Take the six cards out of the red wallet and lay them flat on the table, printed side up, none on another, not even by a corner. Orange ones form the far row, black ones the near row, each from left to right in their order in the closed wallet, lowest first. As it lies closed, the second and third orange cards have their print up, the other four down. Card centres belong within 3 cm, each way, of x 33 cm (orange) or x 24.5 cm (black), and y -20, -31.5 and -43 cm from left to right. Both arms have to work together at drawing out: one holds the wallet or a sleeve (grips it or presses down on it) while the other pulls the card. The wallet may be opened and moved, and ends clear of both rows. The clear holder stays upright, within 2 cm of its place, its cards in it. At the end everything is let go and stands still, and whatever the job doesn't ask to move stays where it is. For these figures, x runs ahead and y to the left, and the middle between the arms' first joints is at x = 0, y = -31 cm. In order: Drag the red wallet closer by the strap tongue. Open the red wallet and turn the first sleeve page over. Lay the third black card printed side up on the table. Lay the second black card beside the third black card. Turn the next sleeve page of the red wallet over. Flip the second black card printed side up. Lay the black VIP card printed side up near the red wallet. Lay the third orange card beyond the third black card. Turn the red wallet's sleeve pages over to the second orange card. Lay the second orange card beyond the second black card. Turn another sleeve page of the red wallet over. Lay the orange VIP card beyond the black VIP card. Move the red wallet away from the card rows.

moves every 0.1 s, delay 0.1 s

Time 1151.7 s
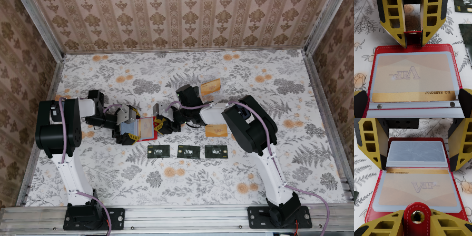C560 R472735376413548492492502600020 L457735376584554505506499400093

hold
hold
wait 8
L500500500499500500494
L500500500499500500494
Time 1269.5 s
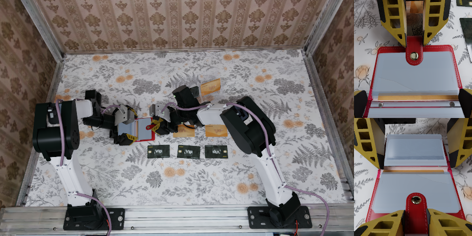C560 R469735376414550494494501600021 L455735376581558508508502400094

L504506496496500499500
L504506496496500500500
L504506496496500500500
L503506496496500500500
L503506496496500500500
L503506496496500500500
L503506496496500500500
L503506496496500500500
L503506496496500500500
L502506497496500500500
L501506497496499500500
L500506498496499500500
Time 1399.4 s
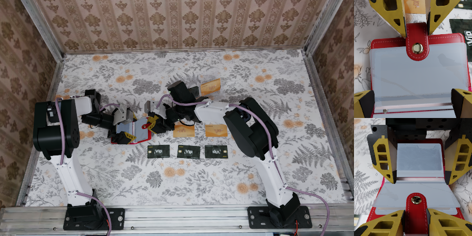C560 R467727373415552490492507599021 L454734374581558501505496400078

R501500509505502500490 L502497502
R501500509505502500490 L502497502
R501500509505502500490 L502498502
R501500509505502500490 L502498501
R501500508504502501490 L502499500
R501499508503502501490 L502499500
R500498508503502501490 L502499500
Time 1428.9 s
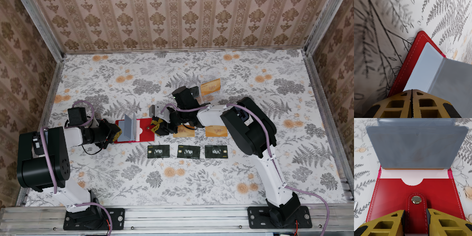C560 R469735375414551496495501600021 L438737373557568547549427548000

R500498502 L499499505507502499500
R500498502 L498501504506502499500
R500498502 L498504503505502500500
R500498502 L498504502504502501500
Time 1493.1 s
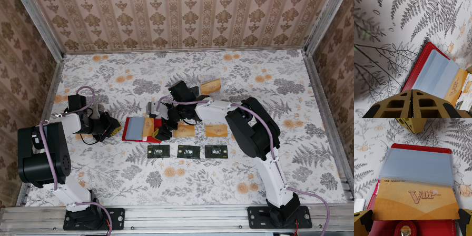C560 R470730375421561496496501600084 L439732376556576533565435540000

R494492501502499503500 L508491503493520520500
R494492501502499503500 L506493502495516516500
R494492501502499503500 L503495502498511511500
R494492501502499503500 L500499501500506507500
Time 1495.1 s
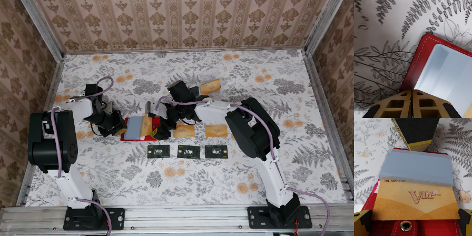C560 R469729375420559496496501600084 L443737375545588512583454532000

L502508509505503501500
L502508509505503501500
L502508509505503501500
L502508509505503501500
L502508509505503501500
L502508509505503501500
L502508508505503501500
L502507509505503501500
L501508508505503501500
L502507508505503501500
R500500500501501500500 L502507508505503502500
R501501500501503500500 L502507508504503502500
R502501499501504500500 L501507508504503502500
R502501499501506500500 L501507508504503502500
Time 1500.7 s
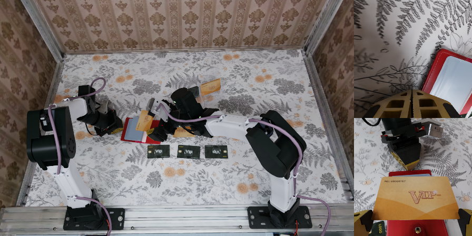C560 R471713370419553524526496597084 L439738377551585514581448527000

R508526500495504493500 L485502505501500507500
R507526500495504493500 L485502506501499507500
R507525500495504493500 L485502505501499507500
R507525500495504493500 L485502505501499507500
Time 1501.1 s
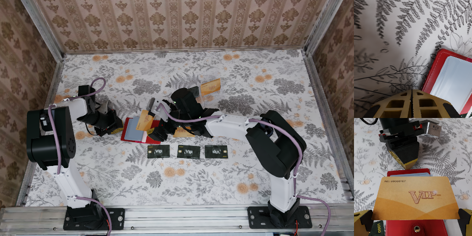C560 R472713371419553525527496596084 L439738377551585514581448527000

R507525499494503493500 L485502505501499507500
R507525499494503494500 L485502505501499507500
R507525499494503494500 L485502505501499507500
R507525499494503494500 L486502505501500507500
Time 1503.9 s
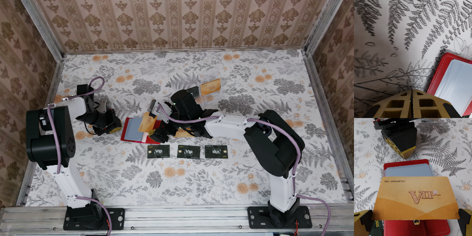C560 R473717371422557526530498595084 L437738378549586515582449527000

R501508498 L493502502500500504500
R501506498 L493502502500500504500
R501503499 L493502502500500504500
R501502499 L493502502500500504500
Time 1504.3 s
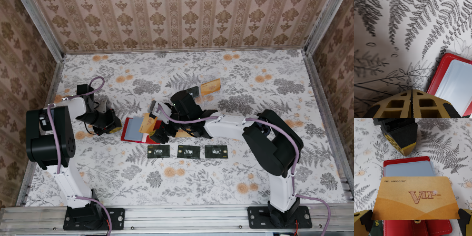C560 R473719371423558525530499595084 L437738378548586515582449527000

L493502502500500504500
L493502502500500504500
R510501497500507500500 L494491502500500504540
R520500496500514501500 L496480502500500504540
R527496495502521502500 L496473500500499505532
R524474501507524507500 L499470494498499504508
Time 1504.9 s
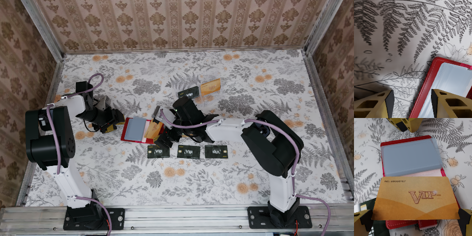C560 R479728367429565526536502593084 L437736380548586516582450526040

R519457508512526511500 L506467494501505502500
R519456511513527512500 L514464497505510500500
R522463511512528511500 L522464501511517498500
R524467510511528510500 L528466503515523497500
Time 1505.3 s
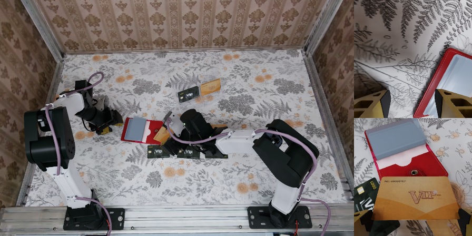C560 R488727364437565543556500583084 L434735377541590510586457527046

R525467510511528510500 L531468503517527496500
R525465510511529510500 L531470504518529496500
R526464510511529510500 L532470504518529496500
R528466508511529510500 L533470504518530495500
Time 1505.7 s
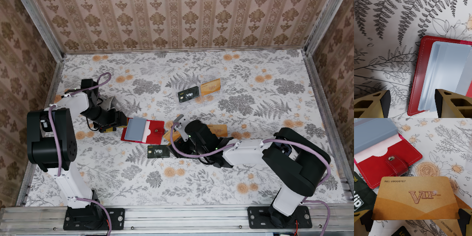C560 R497726362449563559574497567084 L439734376542590508591458504046

R530468507511529510500 L533470504518530495500
R531471506510530510500 L533469504519530494500
R531472506510530510500 L533469504519529494500
R533473505509530509500 L534469504518530494500
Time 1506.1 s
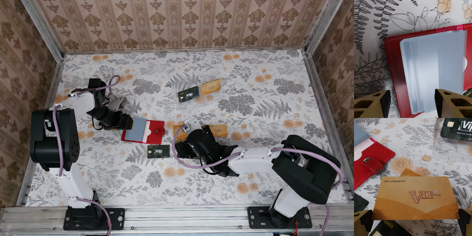C560 R505724361464558573588496547084 L445733375542590505588460476046

R536477502508530507500 L535469504518530493500
R539480500507530506500 L535469505519530493500
R541484498506530504500 L534471504518530493500
R543486497506531504500 L535471503517530493500
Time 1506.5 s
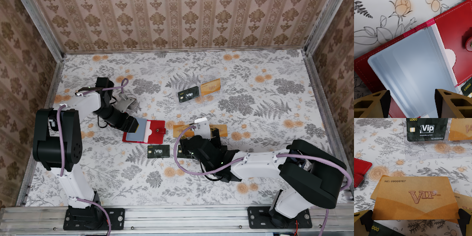C560 R513721361481552583597499523084 L451733374543590503579464450046

R534487498505523502500 L535471503517530493500
R523486500505516502500 L535473502516530493500
R514484502505509502500 L534475500515530493500
R508482502505506502500 L534476500515530493500
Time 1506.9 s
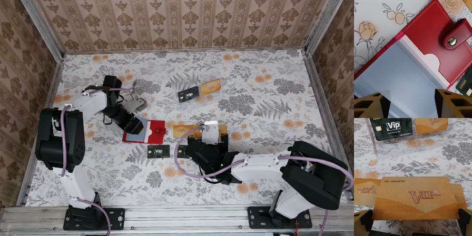C560 R521721360497552586600500504084 L457731374543590502563472427046

R505482502505504502500 L534477499514529494500
R504483502505504501500 L533479498513529494500
R504483502505503501500 L533481498513530495500
R503483502504503501500 L532482497512530495500
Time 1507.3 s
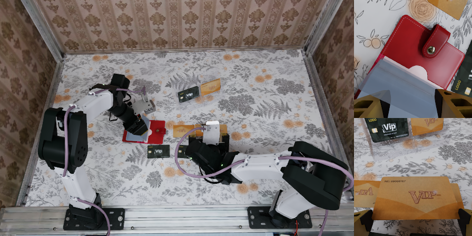C560 R522721360498551586600500502084 L463729374543590501541481411046

R503484503504503501500 L527483498509522494500
R503484503504503501500 L526484497508521494500
R503483503504503502500 L525484497508520494500
R503483503504503502500 L526484497508520494500
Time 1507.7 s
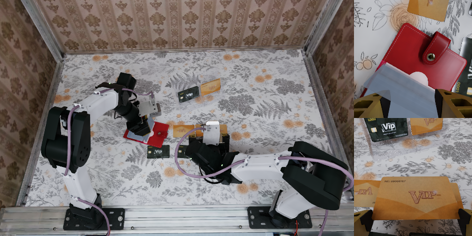C560 R522721360499551586600500502084 L467728374543590499523489403046

R503483503504502502500 L523485498506516494500
R502483503505502501500 L522485498506515494500
R502483503505502501500 L522485498506515494500
R502483503504502501500 L525485498507516494500
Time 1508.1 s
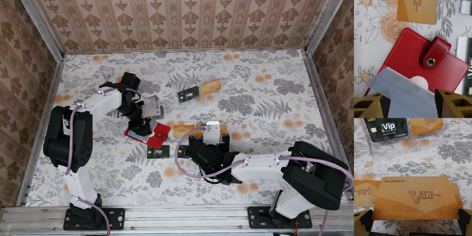C560 R522721360499551586600500501084 L469728373542591498510493401046

R503483503504502501500 L525485498507517494500
R503483503505502501500 L522484499505513494500
R503483503505502501500 L519484500504510494500
R502483503504502501500 L517484500503507494500
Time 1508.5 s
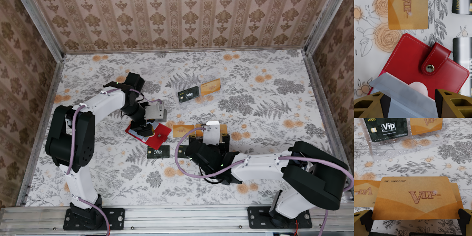C560 R522721360499551586600500501084 L472728373541591497499497400046

R502483503504502501500 L517484499502505493500
R503483503505502501500 L517484499502505493500
R503483503505502501500 L517484499501505493500
R502483503504502501500 L517484499501505493500
R503483503504502501500 L517484499501504493500
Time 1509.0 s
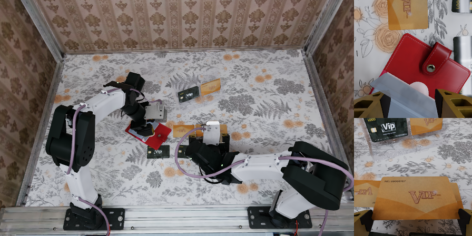C560 R522721360499551586600500501084 L472728373541591497498498400046

R503483503505502501500 L517484499502504493500
R503483503505502501500 L517484499502504493500
R502483503504502501500 L517484498501504493500
R502483503504502501500 L517484499502504493500
R502483503504502501500 L517484499502504493500
R500500500500500500500 L500500500500500500500
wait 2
L503499498
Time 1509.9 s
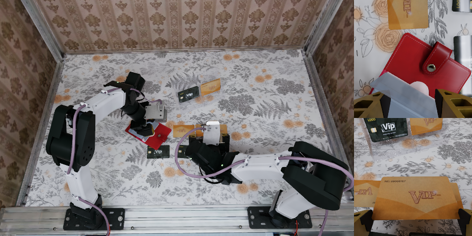C560 R522721360499551586600500501084 L472729373540592497498498400046

L504499498
L504499498500493499500
L504498499500484499500
L504498498500477499500
L504494500501473499500
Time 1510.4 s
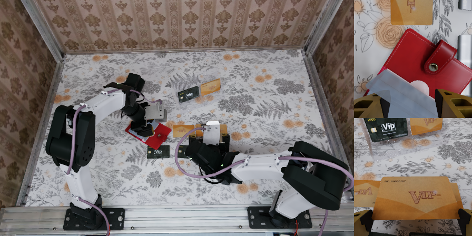C560 R522721360499551586600500501084 L470730373538592499506497400046

L507489501502472498500
L513481505505471495500
L516476506506471494500
L516475507507470493500
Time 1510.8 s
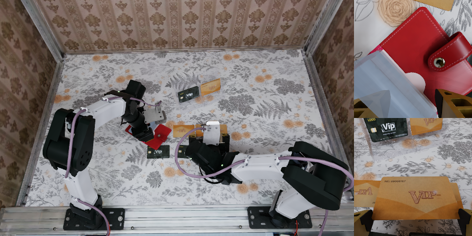C560 R522721360499551586600500501084 L468734371530595505532495405046

L516475509507470493500
L516476509507469493500
L516476509507469492500
L515476509508469492500
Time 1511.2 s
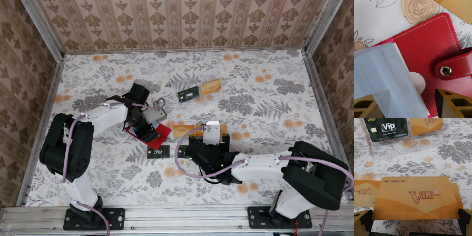C560 R522721360499551586600500501084 L468734371524596515557498418046

L515475509508470492500
L515475509508470492500
L515475509508478492500
L514476508508486492500
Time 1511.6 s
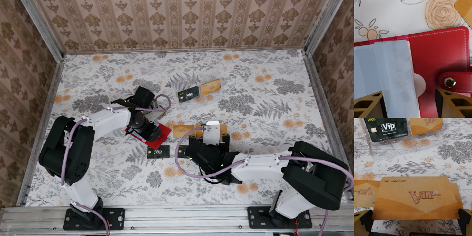C560 R522721360499551586600500501084 L468734371517596522577501437046

L514476507507493491500
L515476507507496491500
L516476506507498491500
L516476506507499491500
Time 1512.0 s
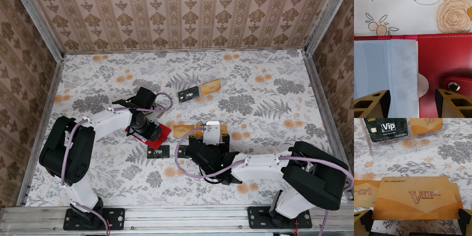C560 R522721360499551586600500501084 L468734371514596524583502444046

L517476506507500491500
L517476506507501491500
L517476506507501491500
L517476505507501491500
L517476505507501491500
L517476506507501491500
L517476506507501491500
L517476505507501491500
L517476505507501491500
L500500500500500500500
hold
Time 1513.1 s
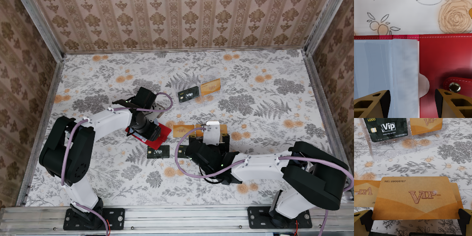C560 R522721360499551586600500501084 L467734371513596524583503445046

hold
L505497498
L507494499500501496500
L507494499500501496500
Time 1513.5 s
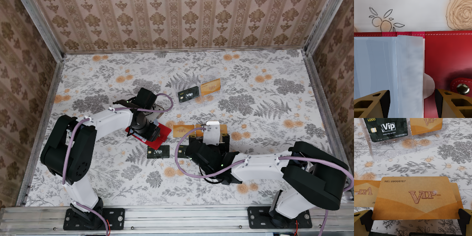C560 R522721360499551586600500501084 L466735372510597524584505445046

L508489498500501495495
L509485497500502494495
L510482497499502493490
L511479498499502491490
L512477498500502492490
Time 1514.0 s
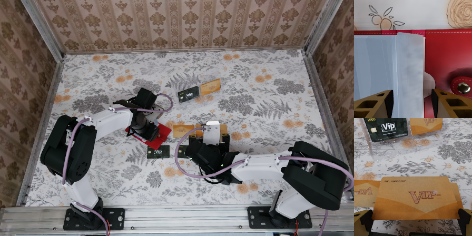C560 R522721360499551586600500501084 L466735371510597523584505445037

L514476500501502491490
L516475502502502491490
L516475504503502490490
L517475505503502490490
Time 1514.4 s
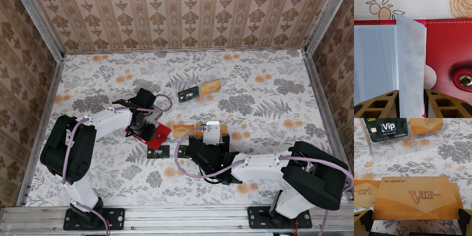C560 R522721360499551586600500501084 L465736370509597521584504446022

L517475504504502490490
L516475505504502490492
L516475505504502491494
L516476505504502491495
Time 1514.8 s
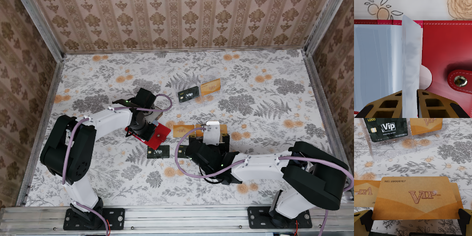C560 R522721360499551586600500501084 L465736370509598520584503445007

L515476505504502491495
L515476505504502491500
L515476506504502491500
L515476505504502491500
